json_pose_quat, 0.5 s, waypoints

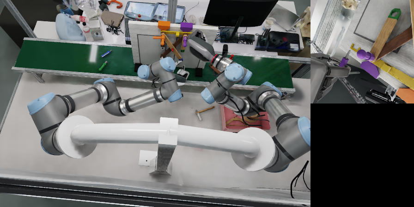R 663 -157 647, 91 -9 -39, 13 99 7, 13, tips -36 114 196, -34 143 197, -24 122 123, -46 121 109, -64 115 91. L 607 -93 418, 98 -13 -18, -22 -59 -78, 33, tips 40 106 197, 36 154 198, 26 121 119, 47 120 105, 66 113 87. Camera -203 24 1623, 40 3 -92, 8 -100 0
{"right": {"position": [0.663, -0.157, 0.647], "rotation": [0.551, 0.076, 0.831, -0.007], "gripper": 0.013, "thumb": [-0.036, 0.114, 0.196], "index": [-0.034, 0.143, 0.197], "middle": [-0.024, 0.122, 0.123], "ring": [-0.046, 0.121, 0.109], "little": [-0.064, 0.115, 0.091]}, "left": {"position": [0.607, -0.093, 0.418], "rotation": [0.243, -0.664, 0.383, -0.594], "gripper": 0.033, "thumb": [0.040, 0.106, 0.197], "index": [0.036, 0.154, 0.198], "middle": [0.026, 0.121, 0.119], "ring": [0.047, 0.120, 0.105], "little": [0.066, 0.113, 0.087]}}

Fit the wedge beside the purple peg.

{"right": {"position": [0.670, -0.092, 0.655], "rotation": [0.589, 0.039, 0.806, -0.027], "gripper": 0.000}, "left": {"position": [0.607, -0.095, 0.420], "rotation": [0.239, -0.668, 0.382, -0.592], "gripper": 0.037, "thumb": [0.040, 0.107, 0.196], "index": [0.036, 0.153, 0.198]}}
